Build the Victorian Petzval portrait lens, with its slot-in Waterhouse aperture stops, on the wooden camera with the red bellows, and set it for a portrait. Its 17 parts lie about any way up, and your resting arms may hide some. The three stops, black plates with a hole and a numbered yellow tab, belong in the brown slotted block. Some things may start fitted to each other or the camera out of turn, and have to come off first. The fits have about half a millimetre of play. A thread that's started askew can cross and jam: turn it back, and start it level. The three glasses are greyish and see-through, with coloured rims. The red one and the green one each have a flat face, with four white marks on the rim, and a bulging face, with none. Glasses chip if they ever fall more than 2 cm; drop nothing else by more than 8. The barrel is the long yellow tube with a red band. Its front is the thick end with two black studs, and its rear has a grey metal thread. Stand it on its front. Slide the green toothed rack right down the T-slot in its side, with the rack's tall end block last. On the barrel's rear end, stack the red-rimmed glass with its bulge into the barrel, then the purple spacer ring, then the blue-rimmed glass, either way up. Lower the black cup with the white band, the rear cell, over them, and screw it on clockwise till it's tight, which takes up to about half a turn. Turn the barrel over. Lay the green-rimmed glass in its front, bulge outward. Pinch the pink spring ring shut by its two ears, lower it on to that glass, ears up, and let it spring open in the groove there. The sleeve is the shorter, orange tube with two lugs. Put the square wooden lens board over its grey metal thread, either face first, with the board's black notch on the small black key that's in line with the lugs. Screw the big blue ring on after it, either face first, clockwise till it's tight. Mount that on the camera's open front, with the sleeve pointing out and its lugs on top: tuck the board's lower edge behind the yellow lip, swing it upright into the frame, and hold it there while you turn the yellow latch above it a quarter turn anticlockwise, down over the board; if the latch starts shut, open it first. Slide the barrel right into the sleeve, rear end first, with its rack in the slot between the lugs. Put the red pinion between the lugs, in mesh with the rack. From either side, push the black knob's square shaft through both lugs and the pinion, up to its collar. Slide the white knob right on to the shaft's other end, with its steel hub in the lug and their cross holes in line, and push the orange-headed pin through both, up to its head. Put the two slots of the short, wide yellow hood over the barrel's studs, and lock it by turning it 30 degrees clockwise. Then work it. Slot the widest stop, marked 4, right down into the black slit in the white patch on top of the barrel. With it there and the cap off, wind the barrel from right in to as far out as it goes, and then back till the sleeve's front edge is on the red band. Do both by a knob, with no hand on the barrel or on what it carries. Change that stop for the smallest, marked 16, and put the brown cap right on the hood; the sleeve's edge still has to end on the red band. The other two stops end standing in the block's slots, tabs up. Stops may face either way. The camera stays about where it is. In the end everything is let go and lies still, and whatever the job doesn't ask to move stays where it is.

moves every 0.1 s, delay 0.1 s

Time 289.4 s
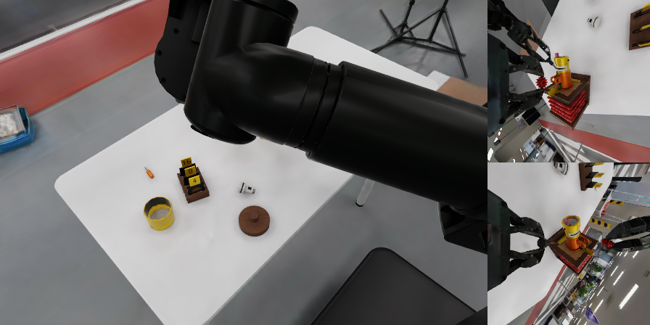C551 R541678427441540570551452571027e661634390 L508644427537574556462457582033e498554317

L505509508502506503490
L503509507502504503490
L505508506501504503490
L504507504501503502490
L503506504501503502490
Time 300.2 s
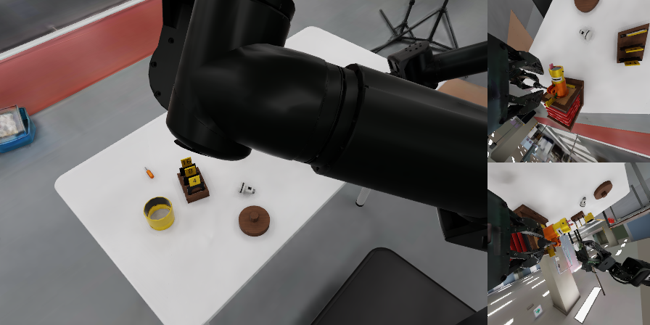C551 R534660440400505492492408538028e666611427 L509649415526575561461450577044e496548307

hold
hold
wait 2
R497500500
R495500499
R494500498
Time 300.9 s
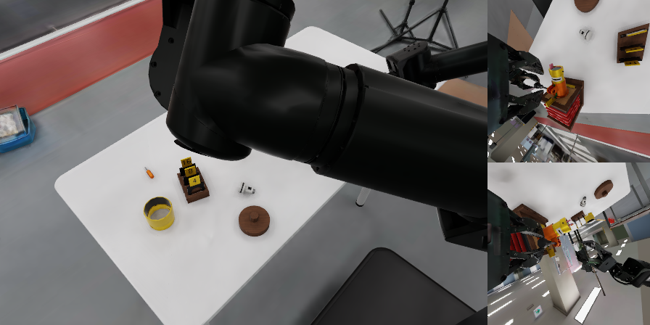C551 R533660440400505492492408538028e665611427 L509649415526575561461450577044e496548307

R494500498
R494500499
R494500499
R494500499
R494500498
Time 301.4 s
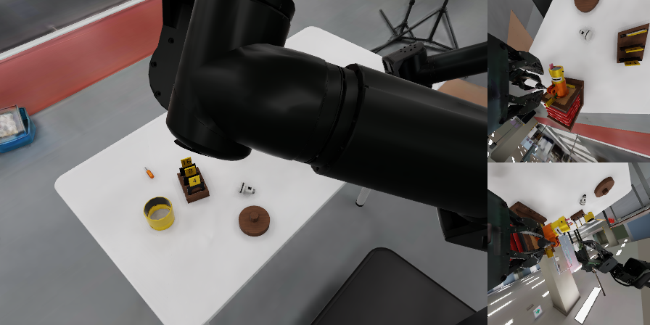C551 R530660439400505492492408538028e663612426 L509649415526575561461450577044e496548307

R494500499
R494500499
R497500499
hold
hold
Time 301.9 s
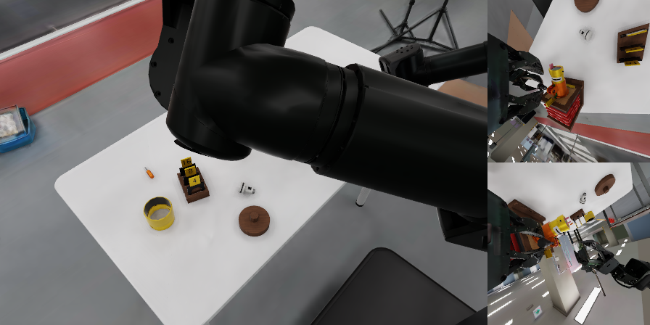C551 R528660439400505492492408538028e661613426 L509649415526575561461450577044e496548307

hold
R498500500498500498490
R495500499496499498490
R494499500496499498490
R494499500495500499490
R494499499496500499490
R494500499497500499490
